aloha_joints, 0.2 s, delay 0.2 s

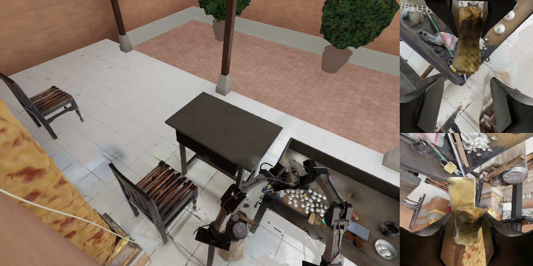R joints 19 125 119 -72 -18 89, 414 -78 142, 8 35 -93, -92 -33 -20, 36. L joints -38 105 94 -34 12 30, 377 -6 187, 42 -59 -69, -90 -37 -23, 63. Camera -433 259 1379, 66 21 -72, 30 -95 0
[-0.659, 1.833, 1.638, -0.585, 0.210, 0.528, 0.72, 0.330, 2.185, 2.071, -1.257, -0.310, 1.559, 0.42]

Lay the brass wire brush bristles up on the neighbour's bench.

[-0.662, 1.840, 1.655, -0.587, 0.219, 0.539, 0.72, 0.330, 2.185, 2.071, -1.257, -0.320, 1.557, 0.00]
